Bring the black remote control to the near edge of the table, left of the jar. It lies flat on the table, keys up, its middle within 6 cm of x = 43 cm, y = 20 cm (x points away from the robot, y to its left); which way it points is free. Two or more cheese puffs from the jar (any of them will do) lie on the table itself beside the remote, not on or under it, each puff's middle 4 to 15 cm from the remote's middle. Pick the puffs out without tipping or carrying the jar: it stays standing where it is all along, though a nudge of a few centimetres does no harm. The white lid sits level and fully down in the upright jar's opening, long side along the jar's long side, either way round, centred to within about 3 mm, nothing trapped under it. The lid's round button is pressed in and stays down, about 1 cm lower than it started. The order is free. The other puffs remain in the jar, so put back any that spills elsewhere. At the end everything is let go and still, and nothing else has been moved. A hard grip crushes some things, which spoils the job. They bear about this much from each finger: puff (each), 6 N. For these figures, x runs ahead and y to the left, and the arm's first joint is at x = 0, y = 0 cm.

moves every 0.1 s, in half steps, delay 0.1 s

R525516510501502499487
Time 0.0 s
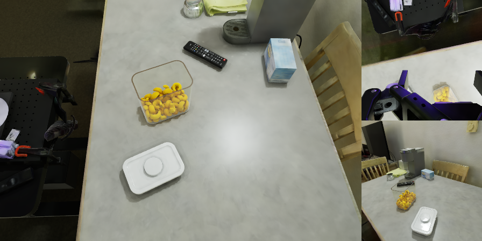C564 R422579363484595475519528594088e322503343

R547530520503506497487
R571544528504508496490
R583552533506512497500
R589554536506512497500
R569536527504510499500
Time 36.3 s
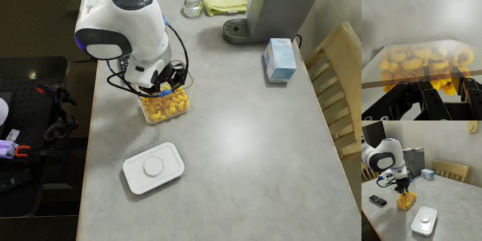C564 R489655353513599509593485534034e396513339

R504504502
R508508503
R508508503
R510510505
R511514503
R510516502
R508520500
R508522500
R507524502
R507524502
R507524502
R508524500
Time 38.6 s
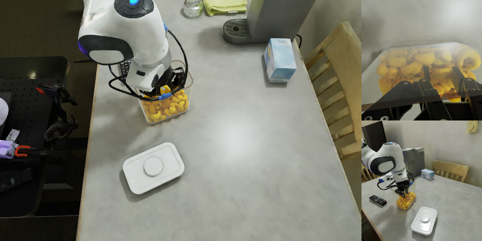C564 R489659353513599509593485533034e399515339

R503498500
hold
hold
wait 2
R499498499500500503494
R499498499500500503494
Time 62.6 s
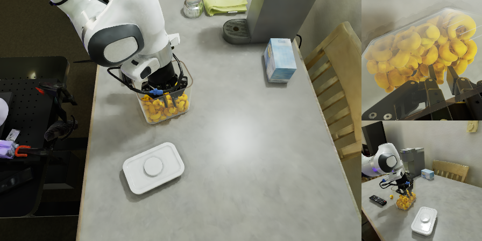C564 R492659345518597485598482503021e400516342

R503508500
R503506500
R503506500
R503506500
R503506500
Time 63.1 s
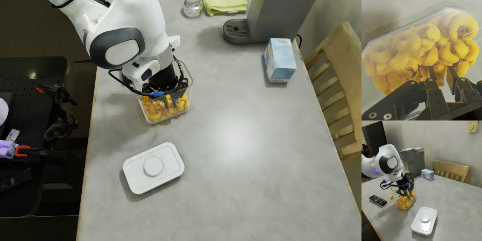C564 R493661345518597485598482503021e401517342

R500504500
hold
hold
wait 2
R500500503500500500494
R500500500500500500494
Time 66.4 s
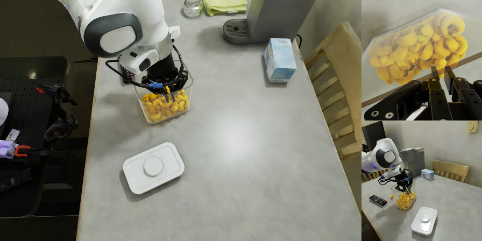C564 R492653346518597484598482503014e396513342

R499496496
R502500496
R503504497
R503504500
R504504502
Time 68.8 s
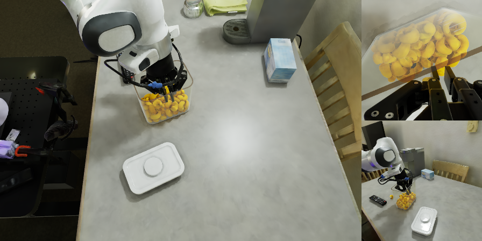C564 R492652346518597485598482503016e396513341

R503512500501504483506
R497518500501506480500
R496518501503506479500
R496514501501506480500
R491508502501504489500
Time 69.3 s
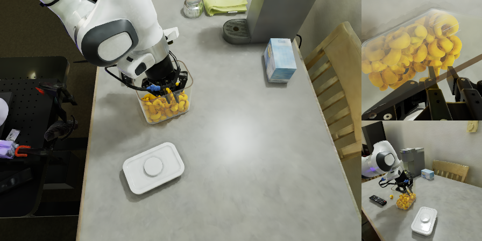C564 R495655345529595486596471500022e397514343

R491502502500502494500
R491498502
R493496501
R492496500
R490496501
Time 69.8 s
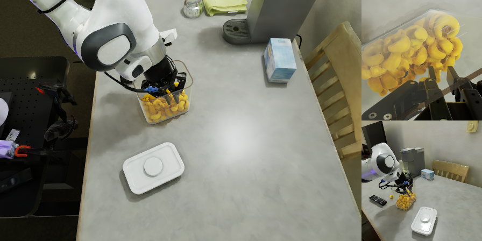C564 R495656346531594485595469499022e398514344

R491496502
R493496501
R497494500
R497494500
R499494499
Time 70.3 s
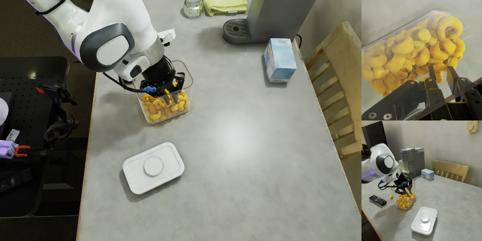C564 R494656346531594485595468499022e398514345

R499494499
hold
hold
hold
hold
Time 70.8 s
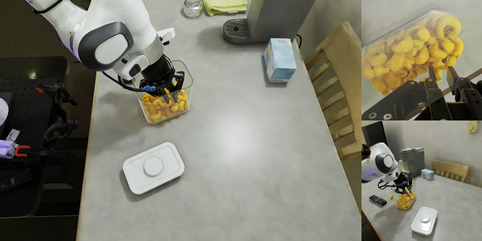C564 R493655346532594486595468499022e397514344

hold
R501506499
R504510499
R506514497
R507518496
R507520496
R509524498
R510524499
R513524499
R514522501
R517522501
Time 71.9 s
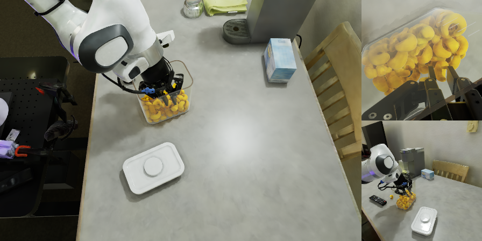C564 R493657345531594485595469499022e398514344

R518522502
R520522501
R521520503
R521516503
R520516504
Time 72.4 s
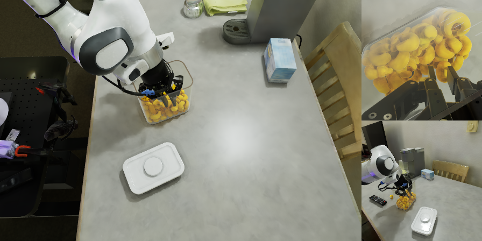C564 R493658345530594485595469499022e399515345

R520514504
R520514504
R517514504
R514510504
R508506503
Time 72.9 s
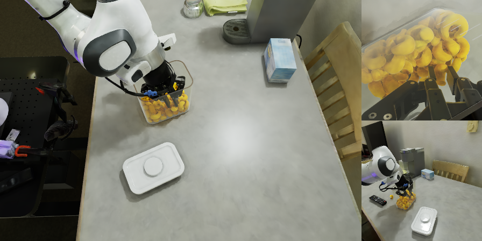C564 R495660345531594485595468499022e400516345

R504502502
hold
R499496499
R499496499
R496496498
R496496498
R496496498
R497496500
R497496500
R497496500
R497496500
R497496500
R497496500
R497498500
R496498498
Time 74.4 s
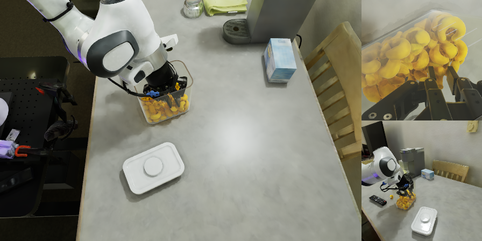C564 R496660345532594485595468499022e401517346

R494500500
R494500500
R494500500
R496500498
hold
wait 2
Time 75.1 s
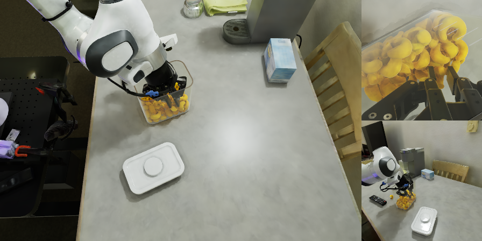C564 R495660345531594485595468499022e401517345

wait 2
R499502499
hold
R497504500
R499504499
R500504500
R500506500
R501506501
R501504501
R503504503
R503504503
R503504503
R503504503
R503504503
R503504503
R503504503
R503504503
R501504501
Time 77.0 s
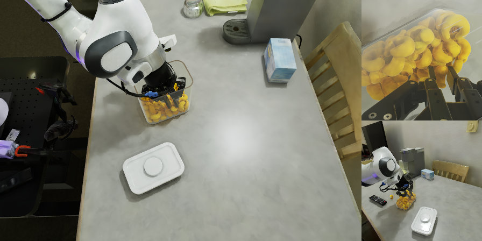C564 R494660345531594485595468499022e401517346

R503504500
R503504500
hold
hold
hold
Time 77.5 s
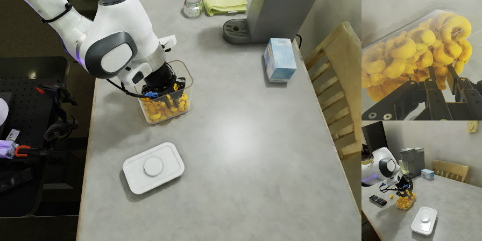C564 R494661345531594486595468499022e401517346

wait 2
R503498500499500499506
R503498500499500499506
hold
R500502500500500500495
R501502499500500500495
R501504499
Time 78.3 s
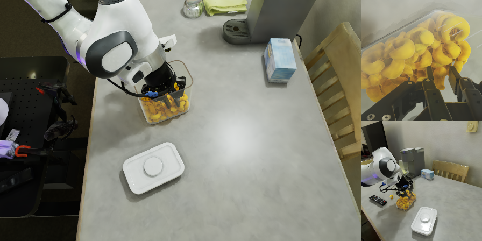C564 R495661345532594485595468499023e401517346

R501504499
R501504499
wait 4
R500502500500500500495
R500500500500500500495
R499500499
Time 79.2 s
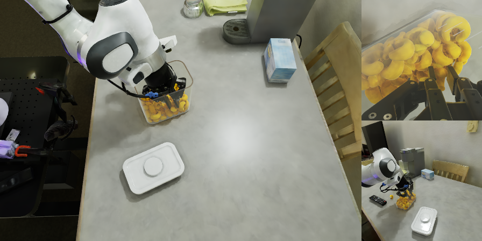C564 R495661345532594485595468499018e401517346

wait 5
R497492500
R496484501
R494470503
R490456504
R490458504
R486466502
R479478500
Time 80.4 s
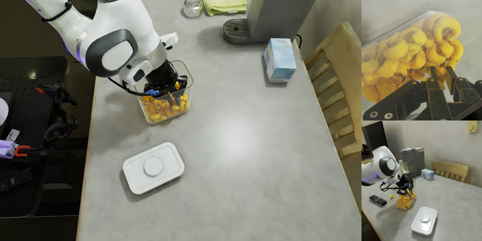C564 R497658345534593486594466499018e400517346

R476486500
R476488500498500507500
R477488499500500506500
R480488502
R486490499
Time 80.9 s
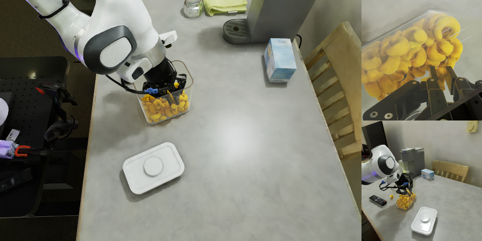C564 R495657346532593485594467499018e399515346

R490494498
R497498497
hold
R503504500
R504504502
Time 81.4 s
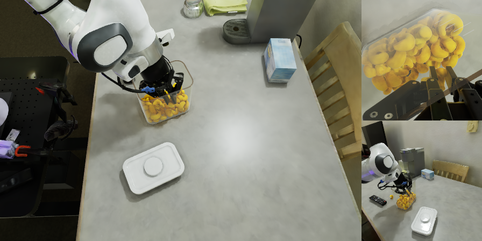C564 R493656345532594486595468499018e397514345

R504504502
R504504502
R504504502
R504504502
R504504502
R504504502
R504504502
R504504502
R504502502
R506502500
R506500500
R506500500
hold
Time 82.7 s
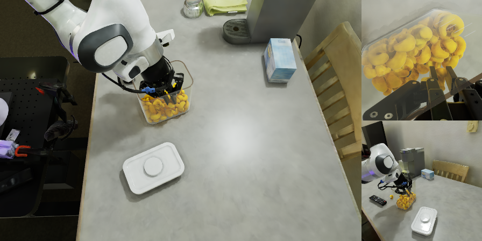C564 R493656345531594486595468499018e397514345

hold
hold
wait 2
R493472504503496506500
R485446508506492513500
R478410509509484522500
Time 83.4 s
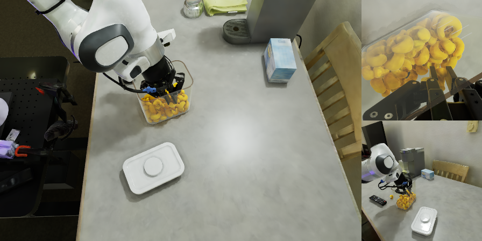C564 R494656347530595488595470499018e396513343

R471380504510480526500
R467362502508470530500
R463360504507464532500
R461368511505460533500
R464376516505458533500
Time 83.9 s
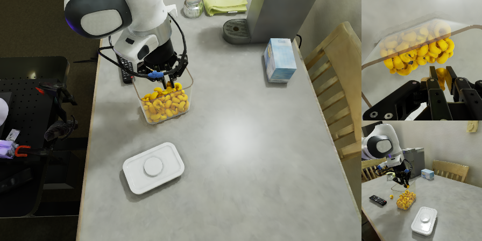C564 R491635349513599497598487513018e386507339

R461408538503462527500
R459438559502468520500
R457464566501474516500
R455488573501480510500
R456500574500484506500
